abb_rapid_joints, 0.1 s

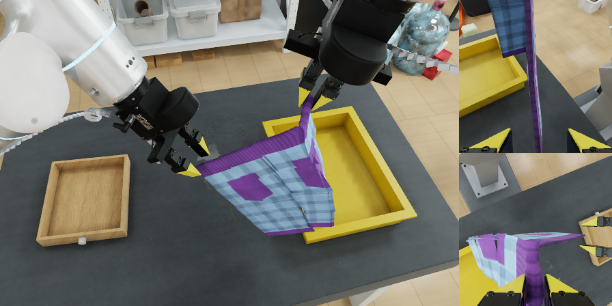R joints 62 -22 -16 91 -16 2 -105, 504 -103 491, 0 26 -97, 42 88 23, 11. L joints 0 -35 -22 85 19 5 86, 543 69 324, -31 -54 -78, -88 47 2, 39. Camera 166 82 862, 58 -11 -81, -19 -98 0
T_ROB_R: MoveAbsJ [62.5,-22.0,-15.7,90.8,-15.8,1.9,-105.0], vmax, fine, tool0;
T_ROB_R: g_MoveTo 11.4;
T_ROB_L: MoveAbsJ [0.4,-34.9,-21.7,85.0,19.4,5.3,86.1], vmax, fine, tool0;
T_ROB_L: g_MoveTo 38.7;

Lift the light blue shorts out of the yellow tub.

T_ROB_R: g_MoveTo 0.0;
T_ROB_L: MoveAbsJ [0.5,-35.1,-21.6,85.7,19.5,6.0,85.8], vmax, fine, tool0;
T_ROB_L: g_MoveTo 38.0;
